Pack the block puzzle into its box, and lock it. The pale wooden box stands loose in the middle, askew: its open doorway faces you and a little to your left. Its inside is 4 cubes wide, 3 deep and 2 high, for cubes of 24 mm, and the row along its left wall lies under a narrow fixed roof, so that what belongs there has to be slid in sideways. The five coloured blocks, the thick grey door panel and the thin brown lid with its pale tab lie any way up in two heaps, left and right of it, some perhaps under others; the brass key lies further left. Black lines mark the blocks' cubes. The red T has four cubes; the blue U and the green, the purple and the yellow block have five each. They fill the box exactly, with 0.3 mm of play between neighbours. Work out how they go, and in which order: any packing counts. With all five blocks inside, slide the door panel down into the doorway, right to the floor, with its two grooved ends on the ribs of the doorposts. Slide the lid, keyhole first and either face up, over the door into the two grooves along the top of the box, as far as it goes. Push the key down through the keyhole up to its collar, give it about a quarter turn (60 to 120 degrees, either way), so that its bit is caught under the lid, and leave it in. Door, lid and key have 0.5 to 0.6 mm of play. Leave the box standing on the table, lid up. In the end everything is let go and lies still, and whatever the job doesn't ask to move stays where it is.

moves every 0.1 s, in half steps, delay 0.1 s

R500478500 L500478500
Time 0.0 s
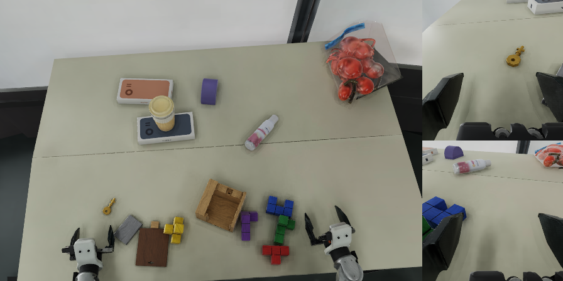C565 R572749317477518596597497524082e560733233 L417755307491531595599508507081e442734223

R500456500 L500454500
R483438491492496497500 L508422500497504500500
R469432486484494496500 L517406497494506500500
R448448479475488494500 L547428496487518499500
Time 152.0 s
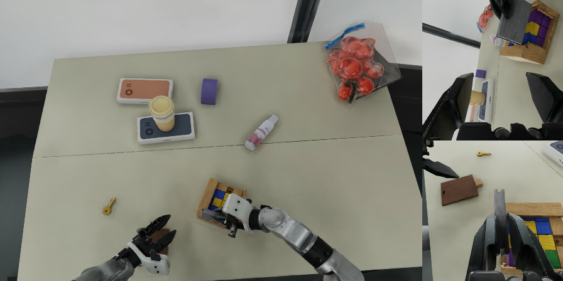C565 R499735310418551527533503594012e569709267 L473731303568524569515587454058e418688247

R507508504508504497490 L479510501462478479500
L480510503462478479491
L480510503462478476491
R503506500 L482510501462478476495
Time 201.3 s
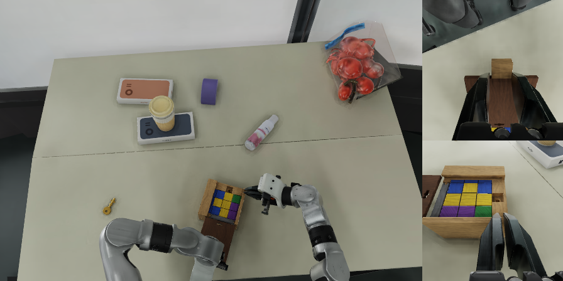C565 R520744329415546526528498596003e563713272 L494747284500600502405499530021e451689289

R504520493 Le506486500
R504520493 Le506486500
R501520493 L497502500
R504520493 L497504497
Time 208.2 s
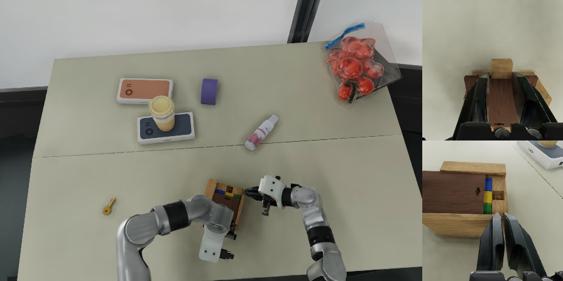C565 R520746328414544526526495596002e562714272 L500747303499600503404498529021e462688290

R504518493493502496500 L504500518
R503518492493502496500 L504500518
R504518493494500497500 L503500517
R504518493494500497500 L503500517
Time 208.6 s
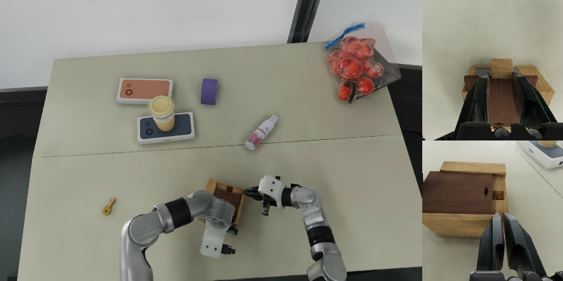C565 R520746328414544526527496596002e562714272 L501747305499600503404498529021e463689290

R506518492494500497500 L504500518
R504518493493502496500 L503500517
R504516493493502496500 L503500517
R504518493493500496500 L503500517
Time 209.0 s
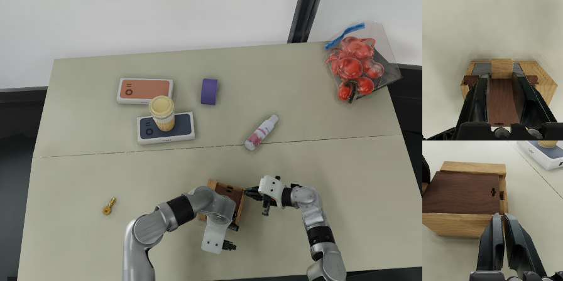C565 R520746328414544526527496596002e562714272 L501747307499600503404498529021e465689291

R504518493494500497500 L503502517
R506518492494500497500 L501502510
R506518492494502497500 L500502506
R504518493494502497500 L500502503
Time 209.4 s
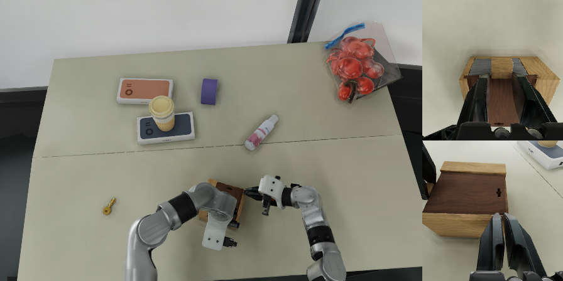C565 R520746328414544526526496596002e561714272 L502747309499600503404498529021e467690291

R504518493494500497500 L500500503
R506518492493500496500 L500500503
R506518492493502496500 L500502503
R504516493493502496500
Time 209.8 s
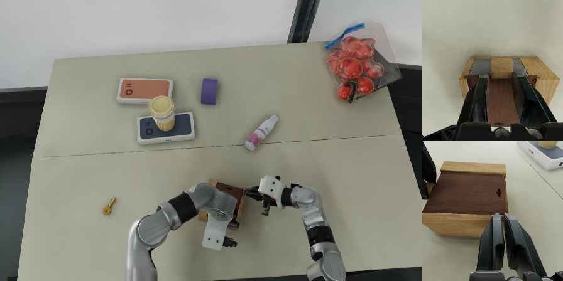C565 R520746328414544526527496596002e561714272 L502747309499600503404498529021e467690291

R503518492494500497500
R506518492494500497500
R506518492494502497500
R504518493493502496500
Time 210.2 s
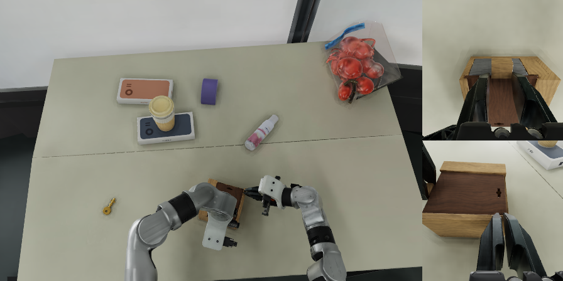C565 R520746328414544526527495596002e562714272 L502747309499600503404498529021e467690291

R504516493493500496500
R506518492494500497500
R504518493494500497500
R504518493494500497500
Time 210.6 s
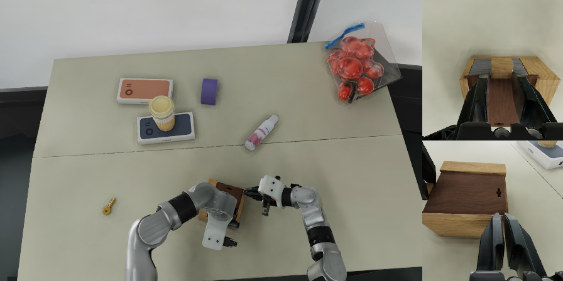C565 R520746328414544526527495596002e562714272 L502747309499600503404498529021e467690291

R506518492493502496500
R504518493493502496500
R503516492493500496500
R506518492494500497500 L500500503500500500514
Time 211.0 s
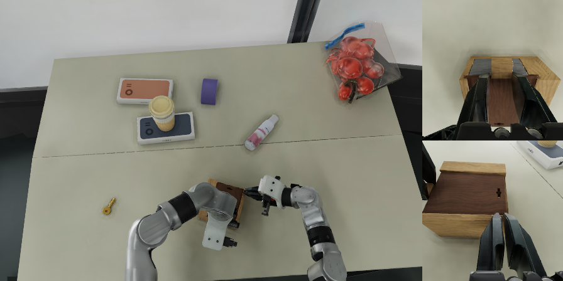C565 R520746328414544526527495596002e562714272 L502747309499600503404498529021e467690291

R504516493494500497500 L500500503500500500507
R504516493494500497500
R504516493494502497500
R504516493494500497500
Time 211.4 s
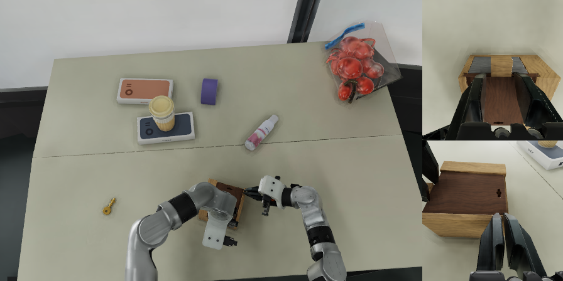C565 R520746328414544526527495596002e562714272 L502747309499600503404498529028e467690291

R504516493494500497500
R504516493494502497500
R504516493493502496500
R504516493493502496500
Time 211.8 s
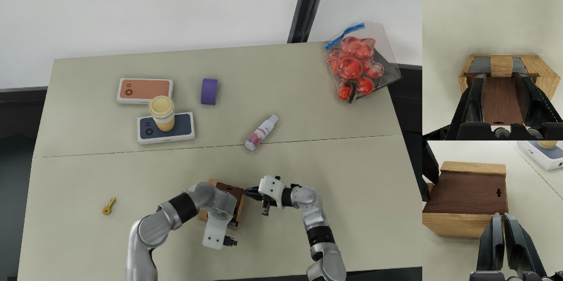C565 R520746328414544526527495596002e562714272 L502747309499600503404498529028e467690291

R504516493494500497500
R504516493494500497500
R504516493494500497500
R504516493494500497500
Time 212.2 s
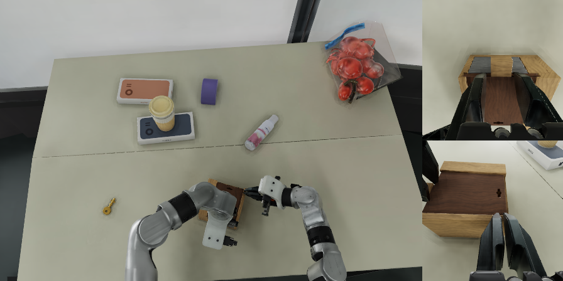C565 R520746328414544526527495596002e562714272 L502747309499600503404498529028e467690291

R504516493494500497500
R504516493493500496500
R504516493493502496500
R504516493493502496500
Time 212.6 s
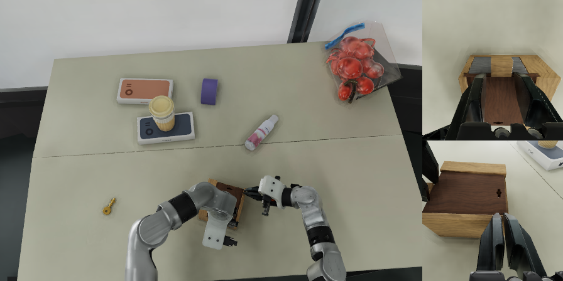C565 R520746328414544526527495596002e562714272 L502747309499600503404498529028e467690291

R504516493494502497500
R504516493494500497500
R504516493494500497500
R506492492494502497500 L500476500
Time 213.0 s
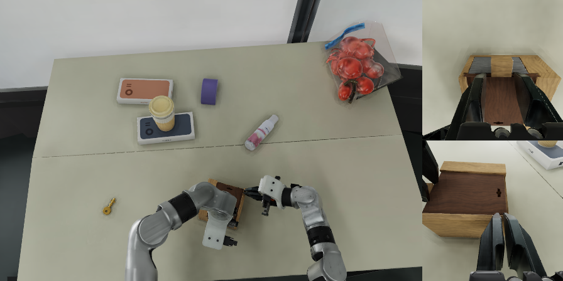C565 R520746328414544526527496596002e563713271 L502747309499600503404498529028e467688290

R504468490494502497500 L500450500
R520460477494516497540 L490428501500490497500
R528454472499530501540 L480424500499480496500
R531456463500538503534 L470454501496466493500
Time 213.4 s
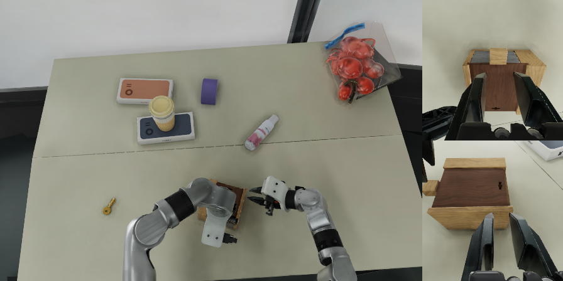C565 R526744324420551532536499593035e569710266 L499737310500600503403499523028e464685290

R526454466503538503515 L467482501494460491500
R530456468503540503505 L462502504496458490500
R531458469503542503500 L459510504497456492500
R534458469504542501500 L459512504497456492500
